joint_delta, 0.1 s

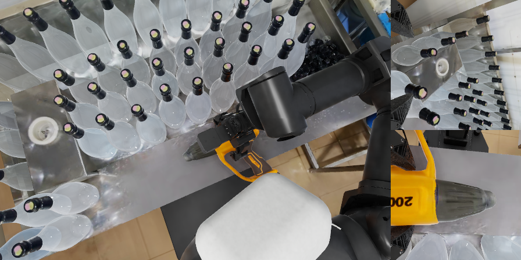R joints 93 -138 -102 -138 -77 88 14, 283 -80 50, -1 18 -98, 100 10 1, 87. L joints 45 55 99 -117 24 65 -94, 272 554 325, 72 -39 -58, -48 -88 0, 92. Camera 201 48 845, 18 -7 -98, -35 -93 0

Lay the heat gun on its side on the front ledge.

R488479530524474485463459
